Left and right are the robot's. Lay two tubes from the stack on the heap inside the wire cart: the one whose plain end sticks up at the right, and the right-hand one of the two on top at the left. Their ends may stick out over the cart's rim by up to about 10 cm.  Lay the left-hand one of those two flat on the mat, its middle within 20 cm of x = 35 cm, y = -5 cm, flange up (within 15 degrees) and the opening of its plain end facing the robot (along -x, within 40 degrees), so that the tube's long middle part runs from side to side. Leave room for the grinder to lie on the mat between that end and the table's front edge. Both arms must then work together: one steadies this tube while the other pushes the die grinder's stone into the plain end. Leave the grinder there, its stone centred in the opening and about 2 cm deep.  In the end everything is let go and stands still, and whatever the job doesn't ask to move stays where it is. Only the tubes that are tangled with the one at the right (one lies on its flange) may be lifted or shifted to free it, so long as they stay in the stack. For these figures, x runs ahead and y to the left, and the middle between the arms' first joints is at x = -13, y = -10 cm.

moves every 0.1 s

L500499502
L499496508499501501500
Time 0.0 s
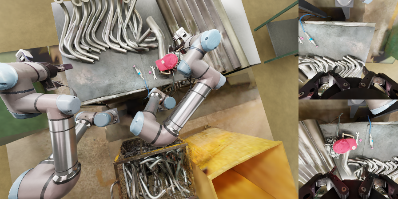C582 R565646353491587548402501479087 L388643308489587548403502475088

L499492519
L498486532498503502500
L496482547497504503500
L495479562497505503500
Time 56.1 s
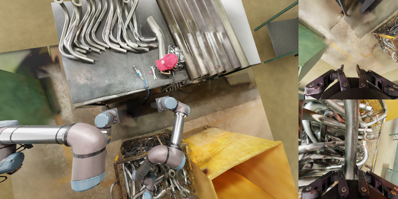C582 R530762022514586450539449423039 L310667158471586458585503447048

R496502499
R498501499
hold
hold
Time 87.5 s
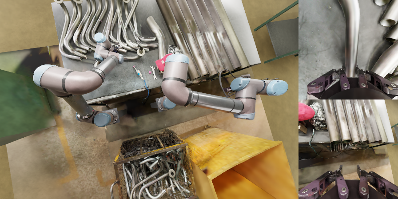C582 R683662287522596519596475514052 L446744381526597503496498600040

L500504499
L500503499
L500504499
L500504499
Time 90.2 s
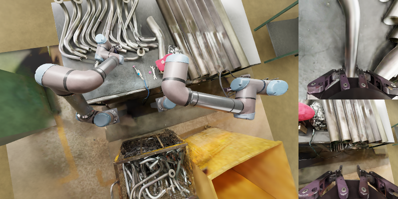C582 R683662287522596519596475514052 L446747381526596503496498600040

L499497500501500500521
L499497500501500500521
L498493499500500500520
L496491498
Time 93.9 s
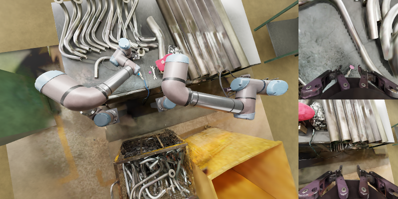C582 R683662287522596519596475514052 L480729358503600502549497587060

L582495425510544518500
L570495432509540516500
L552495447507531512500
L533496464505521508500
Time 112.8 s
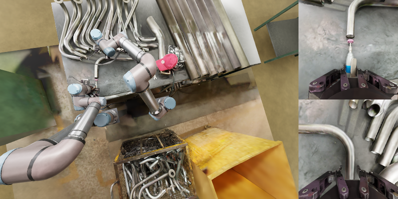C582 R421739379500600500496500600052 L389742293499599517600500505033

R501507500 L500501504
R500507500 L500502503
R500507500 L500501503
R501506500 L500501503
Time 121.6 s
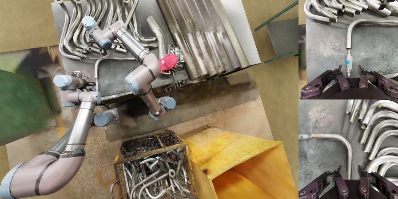C582 R421716379500600500495500600059 L389716300499599517600500506060

hold
hold
hold
hold
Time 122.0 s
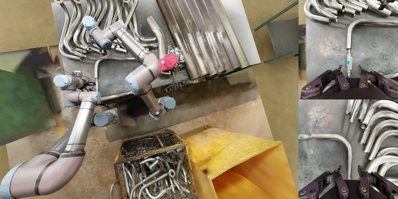C582 R421715379500600500495500600059 L389716300499598517600500506060

hold
hold
hold
hold
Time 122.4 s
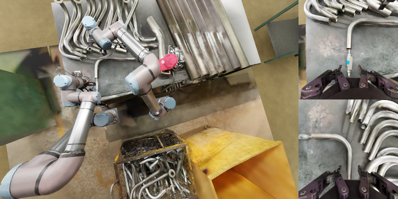C582 R421716379500600500495500600059 L389716300499599517600500506060

hold
hold
hold
hold
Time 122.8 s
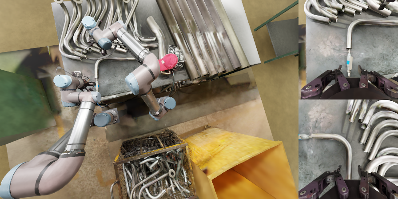C582 R421716379500600500495500600059 L389716300499599517600500506060

done
